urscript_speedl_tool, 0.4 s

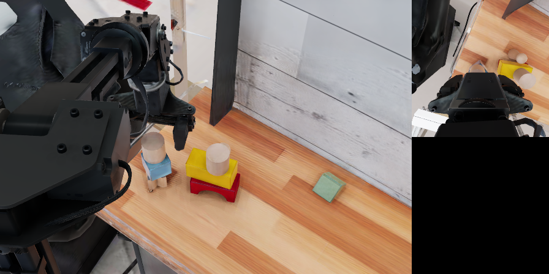R -62 523 383, 1 100 -2, 98 -2 -19, 56. Camera 627, 0 81 59, 100 0 0

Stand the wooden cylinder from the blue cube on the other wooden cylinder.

speedl(in_tool([-0.004, -0.002, 0.004, 0.00, -0.01, 0.00]), a=5)
rq_move(0)
